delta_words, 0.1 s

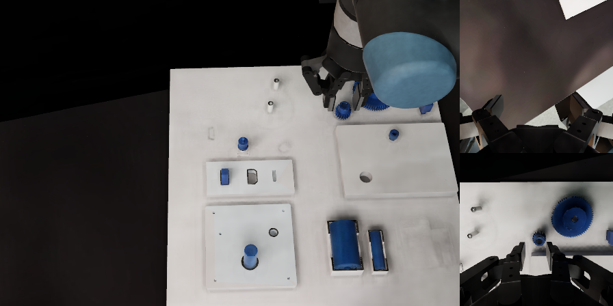R 155 733 476, 0 100 -1, 100 0 3, 29. L -244 481 63, 2 100 0, 92 -2 -39, 85. Camera 789, 0 88 47, 100 0 0

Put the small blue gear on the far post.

R right 6 away 5 tipaway 0 close 1 L right 0
